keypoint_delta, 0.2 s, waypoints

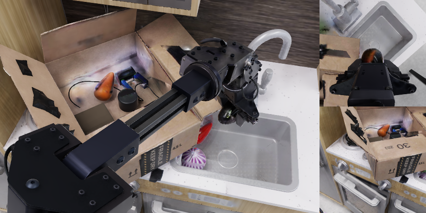R 127 456 338, 19 96 19, 57 5 -82, 39. Camera 624, 0 80 60, 100 0 0

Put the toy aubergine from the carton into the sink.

R535508491526500471481496536
